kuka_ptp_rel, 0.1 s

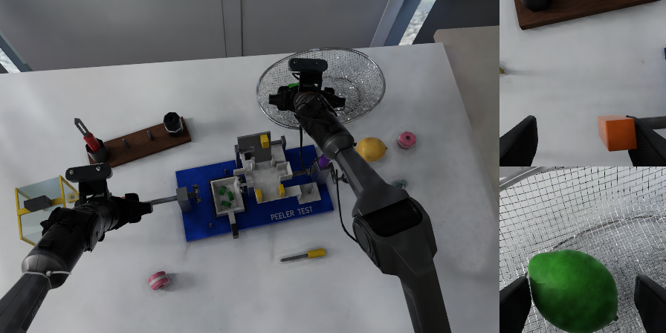R joints 19 147 -123 -27 34 43, 631 -158 56, 67 -8 -73, -12 -99 0, 76. L joints -12 95 -51 8 24 -22, 371 253 99, 47 2 -88, 5 -100 0, 66. Camera 84 9 893, 41 -3 -91, -7 -100 0

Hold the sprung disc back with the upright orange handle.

R: PTP_REL {A1 0.24, A2 -2.13, A3 0.98, A4 0.33, A5 1.42, A6 -0.55}
R: GRIP(75.9)
L: GRIP(64.9)
